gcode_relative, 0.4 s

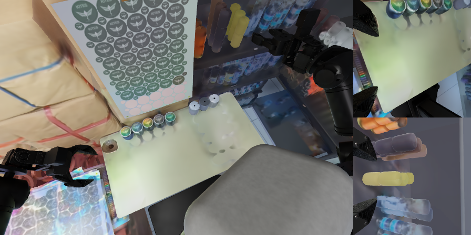R 601 -516 361, 93 -15 -33, -15 -99 0, 72. L 385 320 163, -20 -54 -82, -94 35 0, 92. Camera 161 70 866, 39 -17 -91, -40 -92 0

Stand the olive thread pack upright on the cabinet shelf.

M2
